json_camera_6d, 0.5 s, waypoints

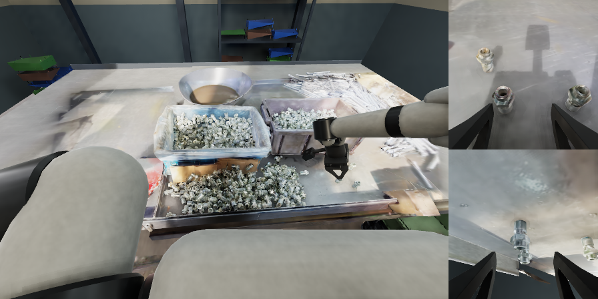R 431 81 634, 46 77 45, 48 -64 61, 54. L -543 148 616, 3 -41 91, 100 -1 -4, 55. Base. Camera 565, 0 -70 -72
{"right": {"position": [0.431, 0.081, 0.634], "rotation": [-0.752, 0.063, 0.657, 0.477, -0.635, 0.607], "gripper": 0.054}, "left": {"position": [-0.543, 0.148, 0.616], "rotation": [-0.025, -0.914, -0.405, 0.999, -0.011, -0.038], "gripper": 0.055}, "base": [0.000, 0.000, 0.000]}

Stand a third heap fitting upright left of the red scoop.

{"right": {"position": [0.433, 0.049, 0.603], "rotation": [-0.745, 0.059, 0.665, 0.482, -0.641, 0.597], "gripper": 0.056}, "left": {"position": [-0.554, 0.144, 0.572], "rotation": [-0.006, -0.917, -0.400, 1.000, -0.001, -0.013], "gripper": 0.055}, "base": [0.000, 0.000, 0.000]}
